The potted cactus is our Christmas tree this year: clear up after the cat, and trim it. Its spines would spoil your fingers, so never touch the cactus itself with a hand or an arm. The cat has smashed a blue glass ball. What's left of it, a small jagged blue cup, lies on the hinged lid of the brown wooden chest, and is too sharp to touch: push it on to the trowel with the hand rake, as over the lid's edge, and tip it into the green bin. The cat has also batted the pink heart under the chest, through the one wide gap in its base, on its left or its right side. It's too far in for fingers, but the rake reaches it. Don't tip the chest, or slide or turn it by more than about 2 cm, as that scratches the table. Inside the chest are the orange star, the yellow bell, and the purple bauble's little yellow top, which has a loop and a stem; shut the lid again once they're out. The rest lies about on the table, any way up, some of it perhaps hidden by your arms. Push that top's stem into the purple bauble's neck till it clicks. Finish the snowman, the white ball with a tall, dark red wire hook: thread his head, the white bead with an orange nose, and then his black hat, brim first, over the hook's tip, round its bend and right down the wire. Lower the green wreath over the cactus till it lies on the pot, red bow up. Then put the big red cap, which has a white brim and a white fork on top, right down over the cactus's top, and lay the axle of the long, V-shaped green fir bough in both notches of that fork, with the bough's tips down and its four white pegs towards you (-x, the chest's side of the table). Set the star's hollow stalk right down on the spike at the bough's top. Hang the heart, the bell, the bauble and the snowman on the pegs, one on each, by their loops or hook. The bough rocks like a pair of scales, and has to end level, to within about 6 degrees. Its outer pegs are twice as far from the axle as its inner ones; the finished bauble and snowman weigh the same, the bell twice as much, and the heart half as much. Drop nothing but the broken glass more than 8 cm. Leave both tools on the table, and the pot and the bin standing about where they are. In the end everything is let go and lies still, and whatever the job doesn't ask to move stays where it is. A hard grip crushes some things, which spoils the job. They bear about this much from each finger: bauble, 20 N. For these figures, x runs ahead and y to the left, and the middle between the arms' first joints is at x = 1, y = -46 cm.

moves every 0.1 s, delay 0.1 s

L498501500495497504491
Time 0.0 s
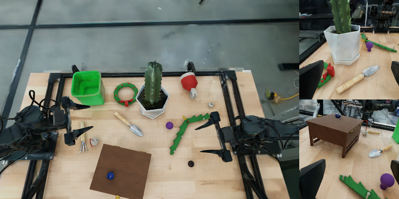C566 R552674282404523484480487597080 L447669305596515525525507403080

L495503499491494507491
L492507499486491512488
L491509500482489514492
L491508500480487515490
L491511499480487516494
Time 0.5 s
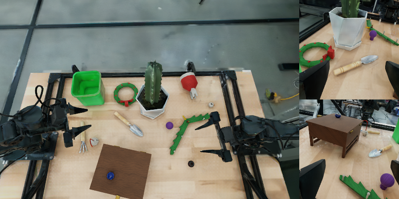C566 R552674282404523484480487597080 L444671304588536531537490407064

L491510498480487516492
L491509498480487516495
L491510498481487516493
L491513498480487516495
L491512497480488516492
